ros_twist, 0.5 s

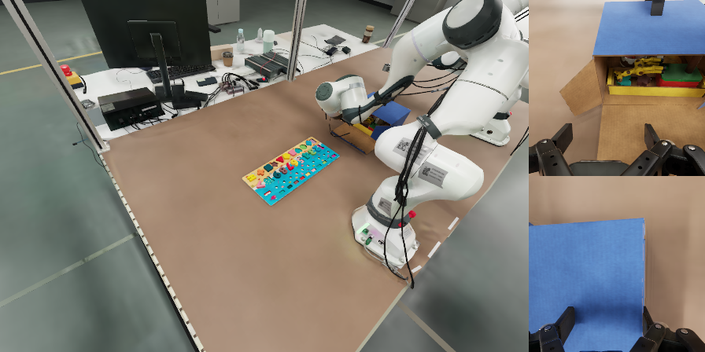R 366 -85 117, -1 23 -97, 4 -97 -23, 80. L 440 167 75, 4 -74 -67, -100 -5 -1, 88. Camera -58 1153 752, 48 -46 -75, -63 -77 8

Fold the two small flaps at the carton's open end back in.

right_twist: {linear: {x: 0.000, y: 0.000, z: 0.000}, angular: {x: 0.00, y: 0.00, z: 0.00}}
right_gripper: {position: 0.080}
left_twist: {linear: {x: 0.038, y: -0.077, z: -0.002}, angular: {x: 0.00, y: 0.00, z: 0.00}}
left_gripper: {position: 0.088}
